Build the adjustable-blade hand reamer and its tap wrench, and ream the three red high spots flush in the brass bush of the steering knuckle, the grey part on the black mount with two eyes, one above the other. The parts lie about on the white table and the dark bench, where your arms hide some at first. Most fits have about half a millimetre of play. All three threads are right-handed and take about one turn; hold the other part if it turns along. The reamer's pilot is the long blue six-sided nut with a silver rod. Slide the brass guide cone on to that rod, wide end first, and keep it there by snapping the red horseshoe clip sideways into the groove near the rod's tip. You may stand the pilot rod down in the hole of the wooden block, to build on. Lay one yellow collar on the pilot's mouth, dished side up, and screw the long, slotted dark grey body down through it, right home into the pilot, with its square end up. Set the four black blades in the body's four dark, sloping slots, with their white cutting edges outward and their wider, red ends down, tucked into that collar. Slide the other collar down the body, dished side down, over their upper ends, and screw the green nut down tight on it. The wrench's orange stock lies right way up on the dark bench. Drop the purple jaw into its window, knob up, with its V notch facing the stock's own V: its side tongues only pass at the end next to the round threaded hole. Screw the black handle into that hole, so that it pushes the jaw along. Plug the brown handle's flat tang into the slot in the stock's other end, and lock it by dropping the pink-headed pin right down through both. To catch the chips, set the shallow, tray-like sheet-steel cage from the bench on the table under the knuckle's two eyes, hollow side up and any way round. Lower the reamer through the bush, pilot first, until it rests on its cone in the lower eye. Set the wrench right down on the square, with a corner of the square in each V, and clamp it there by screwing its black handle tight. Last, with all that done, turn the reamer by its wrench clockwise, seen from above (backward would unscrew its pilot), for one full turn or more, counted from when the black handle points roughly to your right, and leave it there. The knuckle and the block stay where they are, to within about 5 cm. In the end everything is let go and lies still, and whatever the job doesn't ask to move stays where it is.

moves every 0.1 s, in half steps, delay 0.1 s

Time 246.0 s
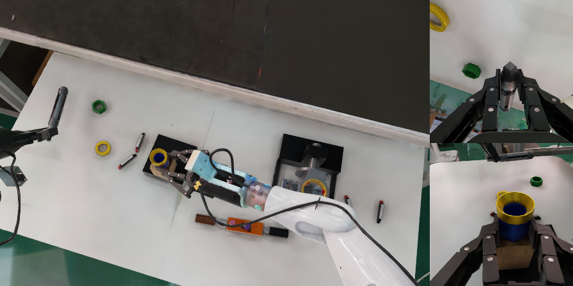C568 R469703317416535541543499590035e575642233 L392718342527581552405530504021e377606243

L544458488487480472490
L547458489487480472490
L547458489487480472490
L546458485485480472490
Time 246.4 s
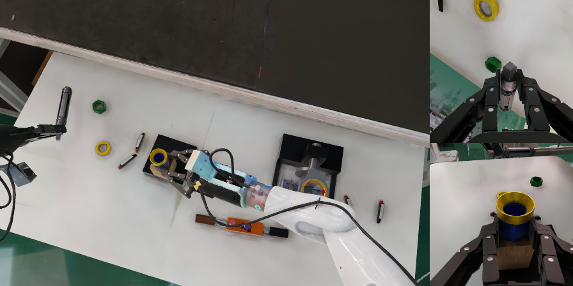C568 R469703317416535541543499590035e575642233 L402710339536579549414549485021e376602243

L546456487485482472490
L548456487483482475490
L546456487481480475490
L548456487481482475490
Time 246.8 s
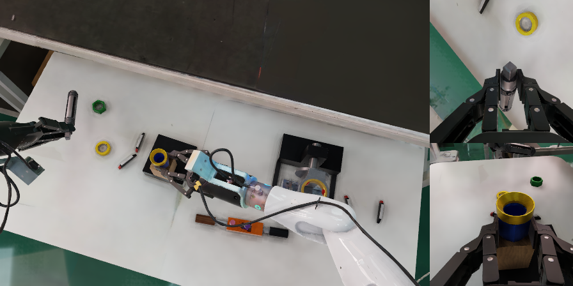C568 R469703317416535541543499590035e575642233 L412702336545577545429561466021e375599242

L548456485481482475490
L550456484479480475490
L550456486479482475490
L548456487479484477490
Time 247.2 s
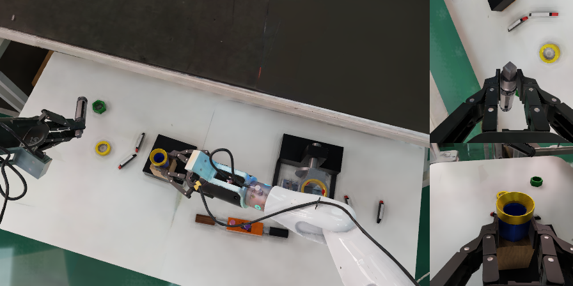C568 R469703317416535541543499590035e575642233 L423693332553575540448566446021e375596243

L550456486477482476490
L554452486477482478490
L554454484476482478490
L552454486476484478490e503498506
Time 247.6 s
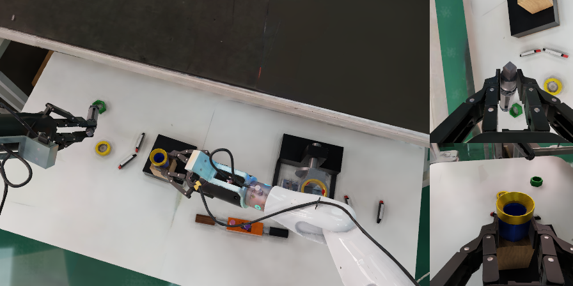C568 R469703317416535541543499590035e575642233 L434684329560572535468562428021e376594244

L552456484476484478490
L554454486476484480490
L554452484474484480490
L556450485474486480490
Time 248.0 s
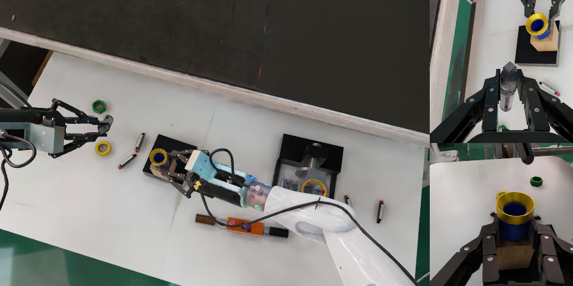C568 R469703317416535541543499590035e575642233 L445675325567568530487550414021e377593245

L558452483472486481490
L558452483472486481490
L558450483472486483490
L558450483470488483490
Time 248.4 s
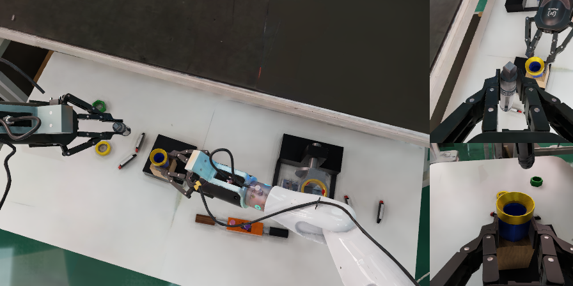C568 R469703317416535541543499590035e575642233 L456665322573564524504531405021e378591248

L558448483470488483490
L554454484471488485490
L552458484473488485490
L535484489484492491490
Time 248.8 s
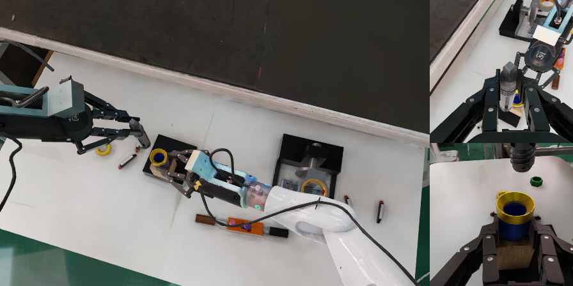C568 R469703317416535541543499590035e575642233 L468655318578560517516507402021e381588251

L516504497495498495490
L506512501495498497490
L506508501
L506506499
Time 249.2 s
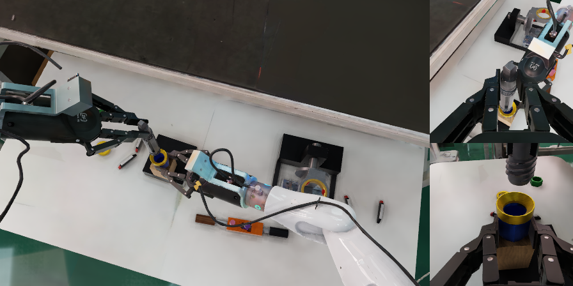C568 R469703317416535541543499590035e575642233 L471656317580558515518501402021e381589252

L502510502
L500510502
L498504502
hold
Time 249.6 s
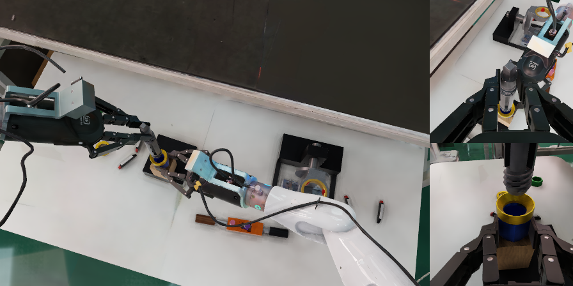C568 R469703317416535541543499590035e575642233 L472658317580558515518500402021e382590252

L501498504
L501498504
L501498504
hold
hold
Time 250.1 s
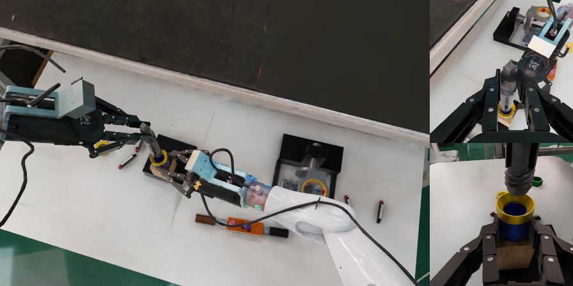C568 R469703317416535541543499590035e575642233 L472658317580558515518500402021e382590252

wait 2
L500506498
L501514496
L501512494
L499510496
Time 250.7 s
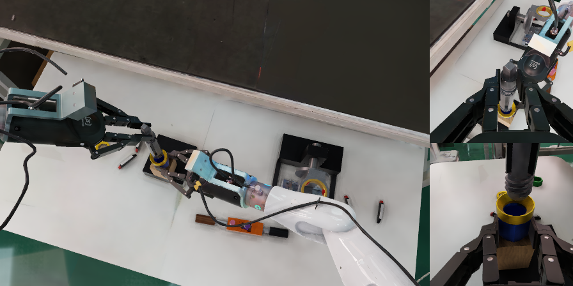C568 R469703317416535541543499590035e575642233 L472659317580558515518500402021e381591252

L499512496502500500490
L499514496
L500512498
L502510500
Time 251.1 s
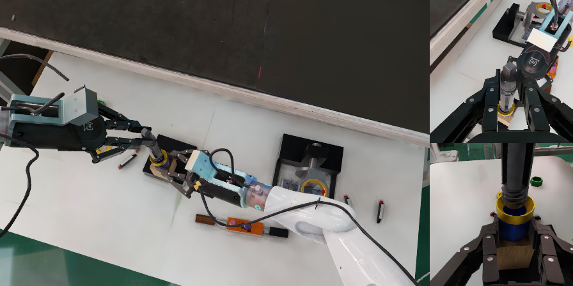C568 R469703317416535541543499590035e575642233 L472662316580558516518501402021e381592251

L502504500
hold
hold
hold
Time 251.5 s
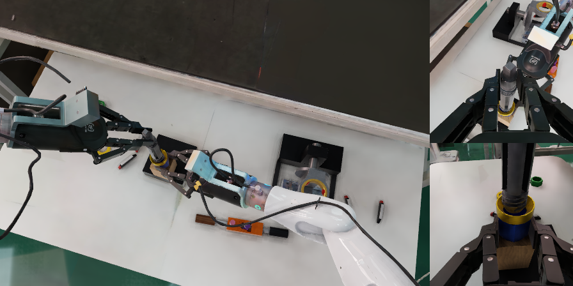C568 R469703317416535541543499590035e575642233 L472663316580558516518501402021e381592251

L500500500
L498504500500500498490
L496506501
L496510501
L500510500
L502512498
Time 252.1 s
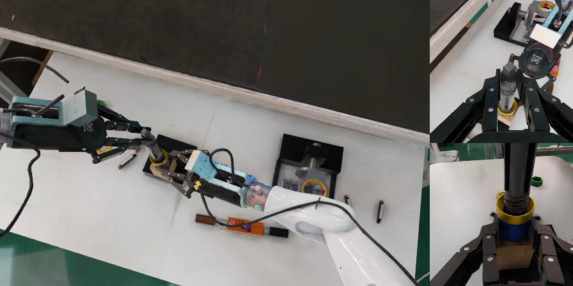C568 R469703317416535541543499590035e575642233 L471664317580557516519501402021e381593251

L502510498
L502510500
L500510500
L500510500
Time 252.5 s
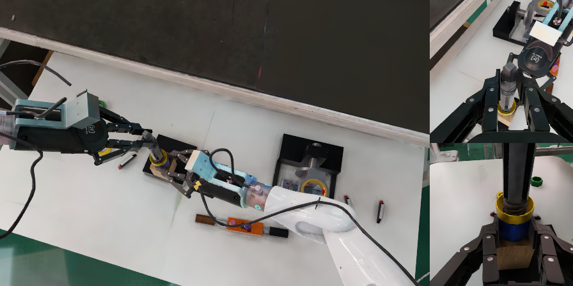C568 R469703317416535541543499590035e575642233 L471666316581557516519501402021e381594251

L500506500
L498506500
L498506498
L498506498
L498506498
L498506498
L498504500
L498504500
L498504500
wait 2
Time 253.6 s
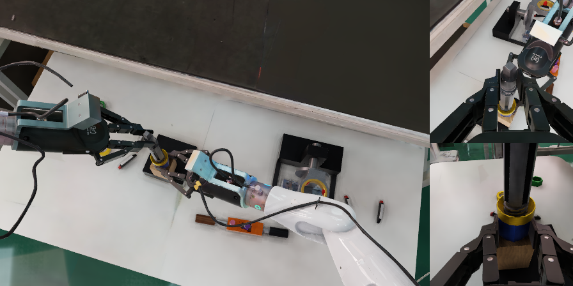C568 R469703317416535541543499590035e575642233 L472667316581557516518501402021e381594252

L498506500
L500510500
L500512502
L502510502
L502504502
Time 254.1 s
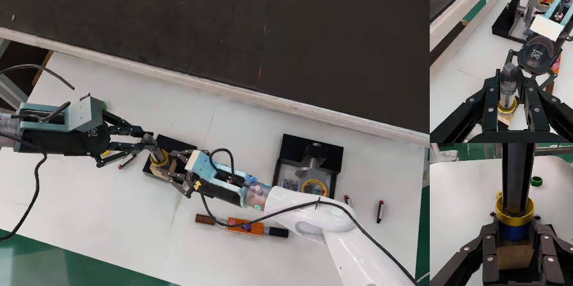C568 R469703317416535541543499590035e575642233 L471669316580557515518501402021e381595252

L502498502
L502494502
L502494502
L502494502
L502494502
L502496502
L502496502
L502496502
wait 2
L502498502500500498516
L502498502500500498516
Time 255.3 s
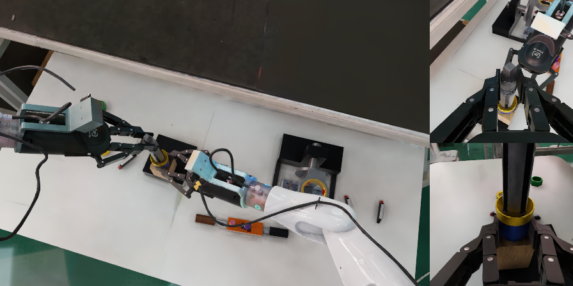C568 R469703317416535541543499590035e575642233 L471670316581557516519501402021e381596252

L502500500500500500514
L499506494
L497504496
L496504499
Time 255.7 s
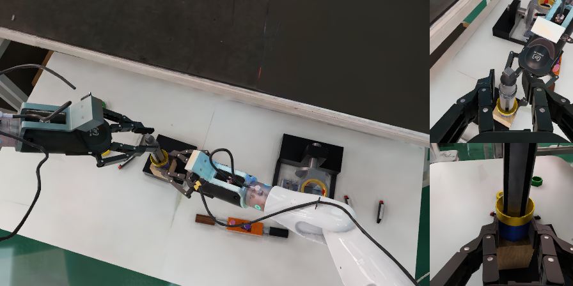C568 R469703317416535541543499590035e575642233 L472669316581557516518501402035e382596252

L498504498
L499502496
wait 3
L485490497
L470480493
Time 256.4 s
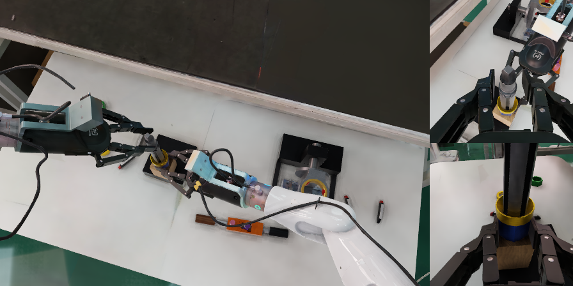C568 R469703317416535541543499590035e575642233 L471669316581557516518501402035e381595252

L463472497
L465472496496498503500
L477474498488496510500
L490474500479494516500
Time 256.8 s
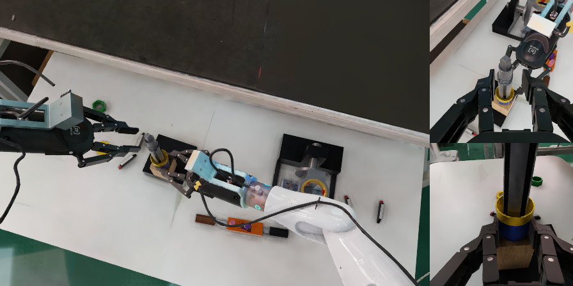C568 R469703317416535541543499590035e575642233 L464664315579559515520497402035e381592252

L500474502477494521500
L502480502478494523500
L502480502480490524500
L503478504479488526500
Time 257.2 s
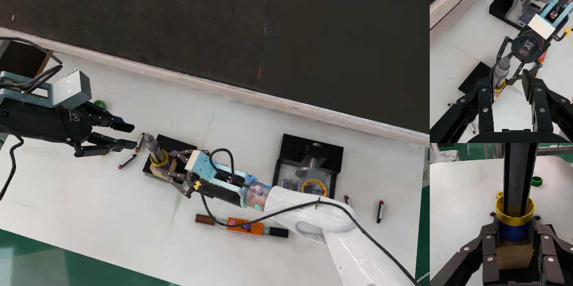C568 R469703317416535541543499590035e575642233 L464660314569572508528483405035e388582258

L503476504480486526500
L505478503483484528500
L502480502485484527500
L504480501486484525500
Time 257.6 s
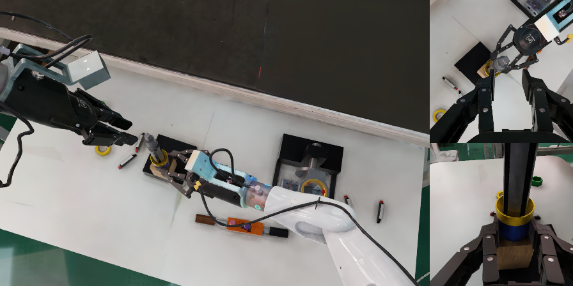C568 R469703317416535541543499590035e575642233 L464656315553585503543476413035e399570264

L507490503489482527500e568440514
L511496504489482529500e578442514
L516500507493480528500
L517506505495480525500
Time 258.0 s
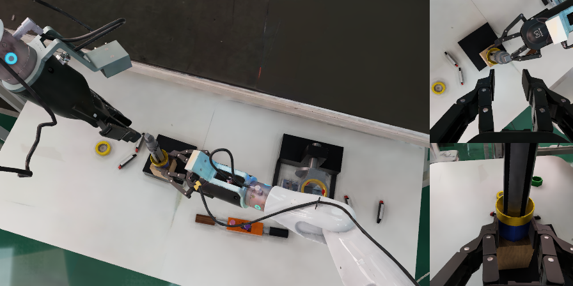C568 R469703317416535541543499590035e575642233 L465656315535594501560479423035e414560268

L516508507497482525494
L514508508497482525494
L511504506499488518500
L509506504501488516500
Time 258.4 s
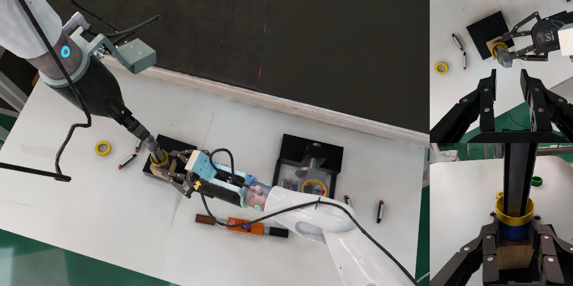C568 R469703317416535541543499590035e575642233 L467657316518598502573488433031e428555270

L509506504501484518500
L513504506503488516500
L509504506503492514500
L505504505502492512500
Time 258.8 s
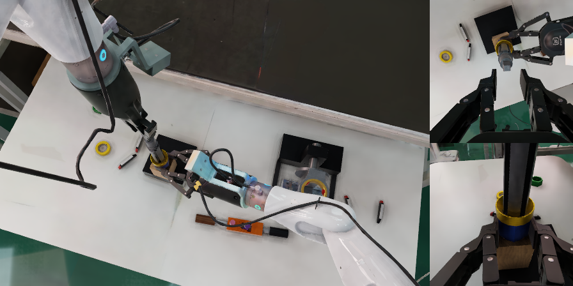C568 R469703317416535541543499590035e575642233 L468659317506600503581497441031e438554270

L506502501501494506500
Le513494495
Le509494496
L507498503
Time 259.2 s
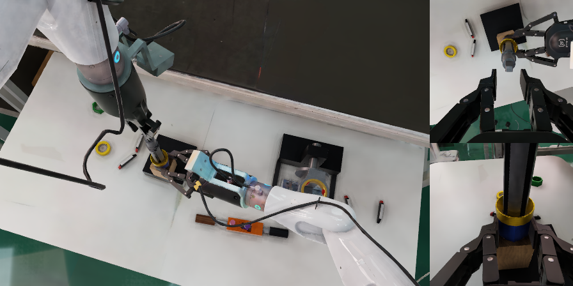C568 R469703317416535541543499590035e575642233 L468660317501600504583501444031e443553270

L505498503
L505498503
hold
hold
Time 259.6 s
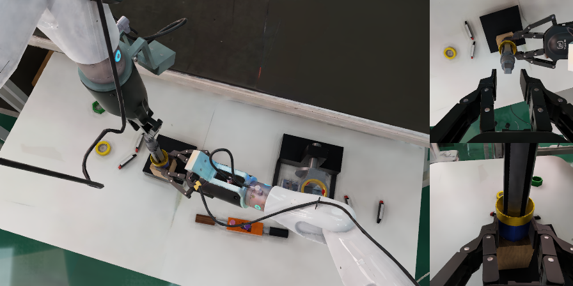C568 R469703317416535541543499590035e575642233 L469659317502600504583501444031e443553270

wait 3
L500512500
L500520502498502500500
L498516502e510516508
L498514500
